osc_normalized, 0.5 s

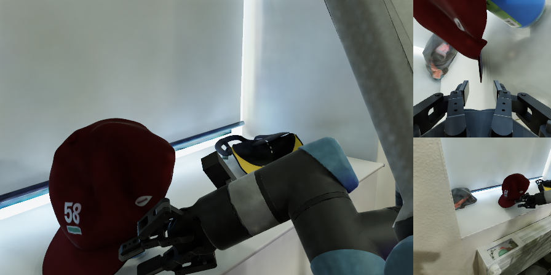R 500 -81 67, 84 24 -49, -32 -52 -79, 36. Camera 196 475 411, 34 -90 -27, -94 -35 0

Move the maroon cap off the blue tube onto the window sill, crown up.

[0.049, -0.006, -0.016, -0.005, -0.007, -0.015, 0.43]
